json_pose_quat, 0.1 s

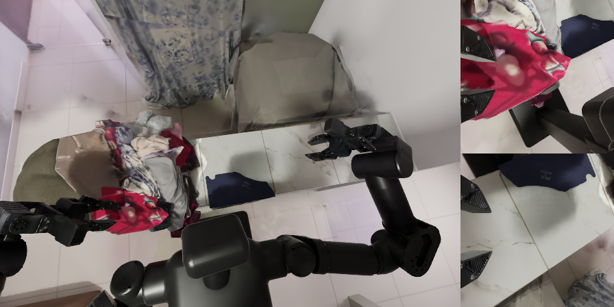R 334 -431 224, 19 36 -92, 89 -46 0, 50. L 201 304 291, -5 -38 -92, -89 44 -13, 37. Camera 152 -28 973, 27 -10 -96, -17 -98 6
{"right": {"position": [0.334, -0.431, 0.224], "rotation": [0.107, -0.837, -0.507, -0.176], "gripper": 0.050}, "left": {"position": [0.201, 0.304, 0.291], "rotation": [0.122, 0.510, -0.838, 0.151], "gripper": 0.037}}

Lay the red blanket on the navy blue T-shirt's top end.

{"right": {"rotation": [0.107, -0.837, -0.506, -0.176]}, "left": {"position": [0.201, 0.305, 0.288], "rotation": [0.123, 0.511, -0.838, 0.149], "gripper": 0.036}}
